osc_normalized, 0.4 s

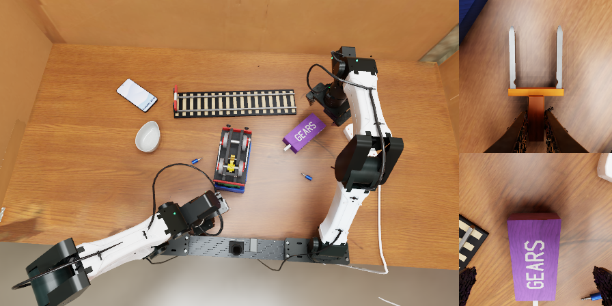R 441 -272 117, 2 -2 -100, -73 -69 0, 93. L 99 99 19, 17 -29 -94, -87 -49 -1, 11. Camera 28 31 901, 31 1 -95, 5 -100 1

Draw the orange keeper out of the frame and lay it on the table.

[0.019, 0.001, -0.162, 0.010, -0.019, 0.011, -0.99, 0.003, 0.001, -0.001, 0.000, 0.000, 0.004, 0.28]
